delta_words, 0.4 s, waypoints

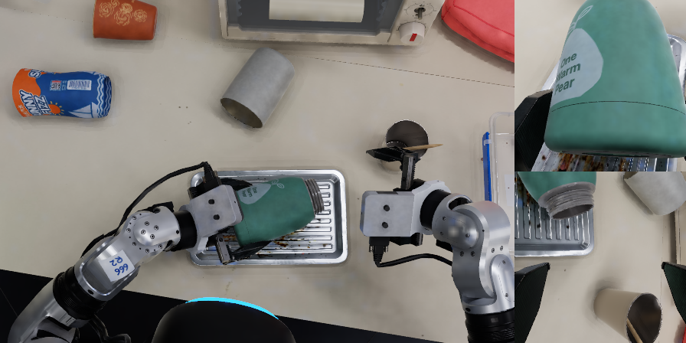R 148 828 191, -56 71 43, 4 -50 87, 82. L -3 891 165, 83 49 26, 31 -2 -95, 78. Camera 940, 0 97 25, 100 0 0

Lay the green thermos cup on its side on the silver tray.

R right 1 up 1 tipaway 0 L down 10 tipaway 0 close 41
